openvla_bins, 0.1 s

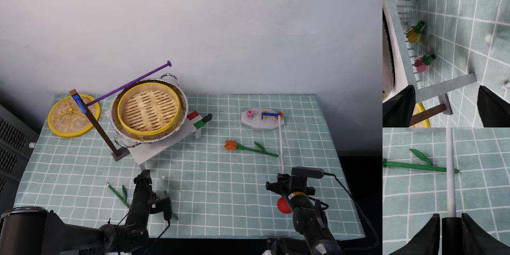R 314 169 772, 10 -25 96, 99 10 -8, 18. L -147 179 767, -1 -44 90, 3 90 44, 59. Camera 849, 0 -50 -87

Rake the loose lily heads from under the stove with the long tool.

121 132 126 127 123 121 0 128 128 128 128 128 128 152
